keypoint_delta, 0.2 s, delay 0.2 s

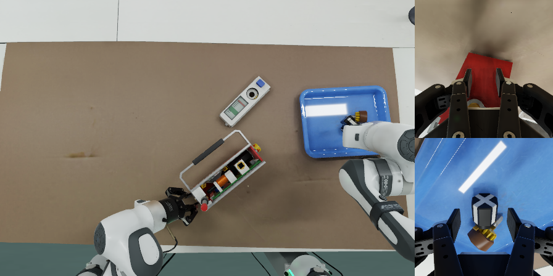R 519 803 117, 21 95 22, -70 -1 71, 60. L -49 815 -127, 61 78 15, -57 30 76, 37. Camera 867, 0 99 11, 100 0 0

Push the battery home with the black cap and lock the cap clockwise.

R500499505505500496499500503 L500500500500500500500500500
